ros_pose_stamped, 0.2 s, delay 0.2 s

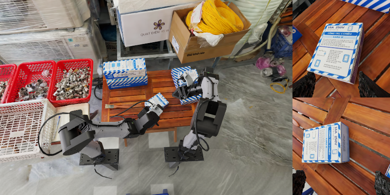R 311 -220 135, 24 61 -75, 47 -75 -46, 79. L 223 -70 105, 75 -37 -55, -60 -73 -32, 51. Camera -166 -27 983, 48 -1 -88, -3 -100 -1
right_pose: {position: {x: 0.3113, y: -0.2197, z: 0.1352}, orientation: {x: -0.915, y: -0.196, z: -0.195, w: 0.293}}
right_gripper: {position: 0.0789}
left_pose: {position: {x: 0.2231, y: -0.0704, z: 0.1051}, orientation: {x: 0.803, y: -0.364, z: 0.472, w: 0.017}}
left_gripper: {position: 0.0505}

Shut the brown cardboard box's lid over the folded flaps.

right_pose: {position: {x: 0.3113, y: -0.2197, z: 0.1352}, orientation: {x: -0.915, y: -0.196, z: -0.196, w: 0.294}}
right_gripper: {position: 0.0799}
left_pose: {position: {x: 0.1980, y: -0.0451, z: 0.1237}, orientation: {x: 0.810, y: -0.368, z: 0.457, w: -0.002}}
left_gripper: {position: 0.0668}
